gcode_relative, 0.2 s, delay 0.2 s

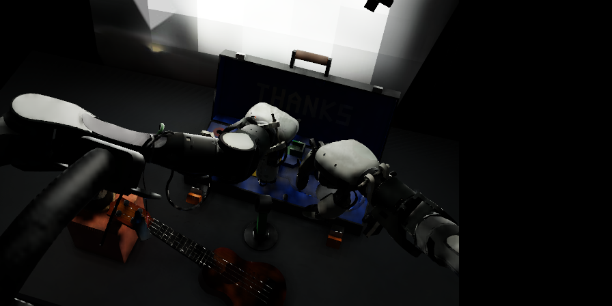R 453 -150 103, -33 80 -50, 85 48 20, 34, tips -48 -101 66, -48 -42 71, -30 -74 2, -42 -74 -12, -52 -71 -29. L 516 -71 78, 1 -17 -98, 100 -5 2, 27, tips 11 -96 77, 11 -43 78, 18 -73 14, 36 -72 6, 55 -70 -2. Camera -148 -204 938, 60 20 -77, 31 -95 0

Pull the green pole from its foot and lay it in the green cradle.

T1 G91 G1 X-6.9 Y7.0 Z-6.6 A3.3 B3.6 C-2.4 S39.4
T2 G91 G1 X-22.7 Y18.9 Z3.5 A-3.9 B1.5 C-0.5 S32.7
